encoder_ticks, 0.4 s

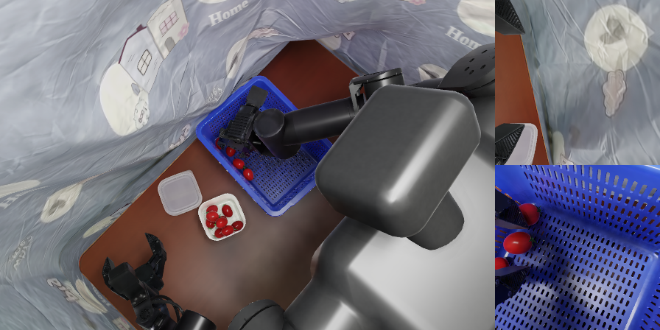R joints -25 -10 61 -64 -129 -25 -54, 375 -41 36, 10 10 -99, -93 -34 -13, 48. L joints 25 7 21 -102 -2 15 -33, 372 342 174, 79 -20 -58, -24 -97 1, 103. Camera 122 172 1273, 15 -16 -98, -73 -68 0
1760,1937,2747,1324,580,1759,1431,48,2330,2124,2285,883,2023,2222,1668,103

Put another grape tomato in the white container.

1759,1948,2749,1351,576,1766,1447,19,2330,2124,2285,883,2023,2222,1668,103
